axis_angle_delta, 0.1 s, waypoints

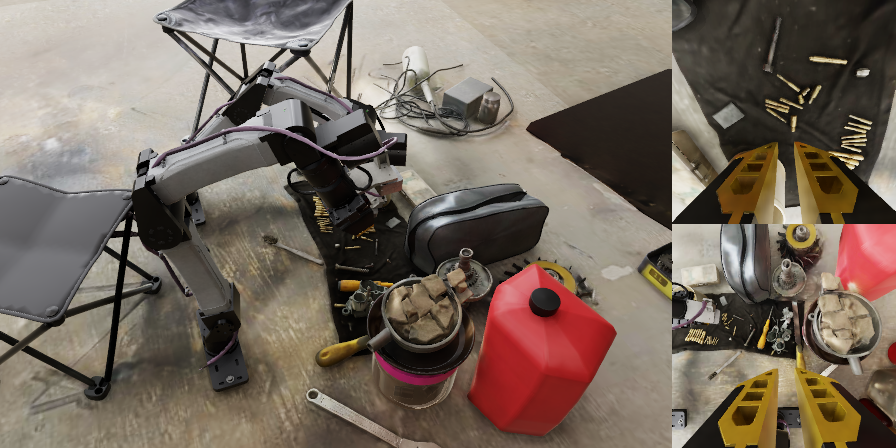R 276 -270 302, 46 1 -89, 2 -100 0, 16. L 402 10 48, 1 -8 -100, -99 12 -2, 16. Camera 2 -897 967, 24 67 -70, 94 -34 0

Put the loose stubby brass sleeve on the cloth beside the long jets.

right gripper: 1.6
left position: -0.4 0.0 -0.4; rotation: 0.32 0.93 -0.18 1.3; gripper: 1.5
